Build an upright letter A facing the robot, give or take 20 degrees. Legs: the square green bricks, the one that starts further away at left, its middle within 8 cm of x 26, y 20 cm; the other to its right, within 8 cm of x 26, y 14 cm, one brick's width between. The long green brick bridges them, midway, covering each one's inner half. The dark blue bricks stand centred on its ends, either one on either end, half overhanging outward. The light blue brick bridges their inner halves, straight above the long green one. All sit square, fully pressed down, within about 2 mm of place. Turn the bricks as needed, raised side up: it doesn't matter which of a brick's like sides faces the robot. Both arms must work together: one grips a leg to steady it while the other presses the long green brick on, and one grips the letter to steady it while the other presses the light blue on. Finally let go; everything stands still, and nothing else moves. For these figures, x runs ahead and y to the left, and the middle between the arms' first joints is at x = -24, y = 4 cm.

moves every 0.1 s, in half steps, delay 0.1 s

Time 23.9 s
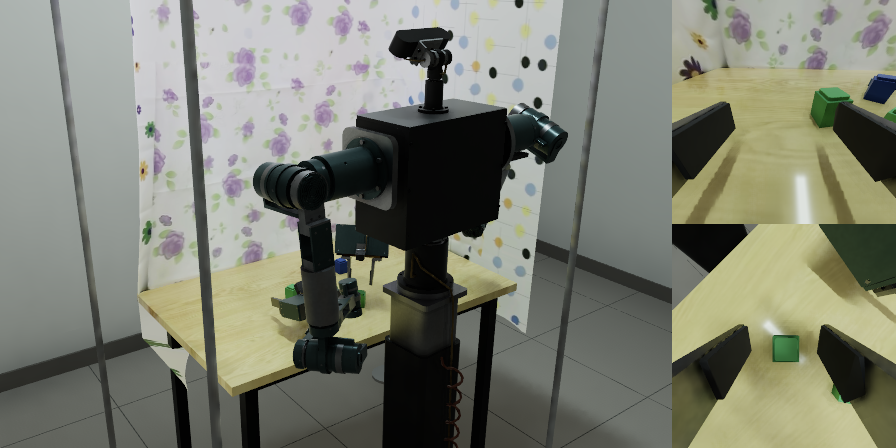C519 R519701703494592462401500515054e603666728 L467708699437523575577500564080e490674566

hold
R502528510 L516506516500498500495
R503558521 L534512531500494500495
R504562514 L541516545500494500491
R503554505 L543520551498494499492
R503538500 L513514547e494498570
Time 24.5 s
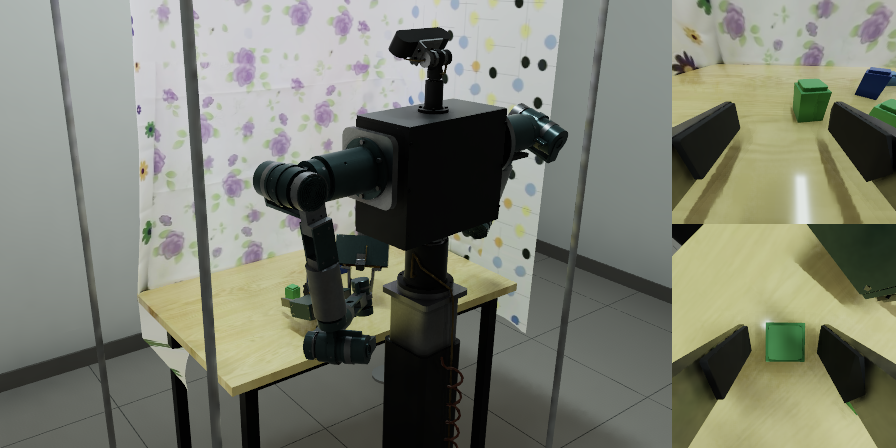C519 R519712707493592462401499515054e606667728 L474712707434524571574501568071e493674575

R501526498 L485510543e468500557
R500516500 L472506537
R500512500 L476508529
R500504500500502500460 L483506520
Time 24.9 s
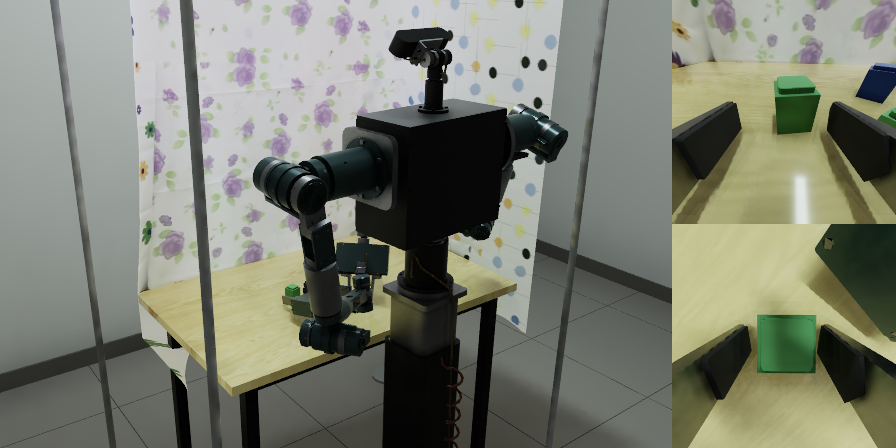C519 R519716707494592462401499515054e607667727 L471714714434523571574501568070e490674585

R501502498500502500460 L488504514e475498524
R500502500500500500467 L492502509e472498521
R500500500500500500470 L494498508
R500500500500500500470 L497500503502500501460
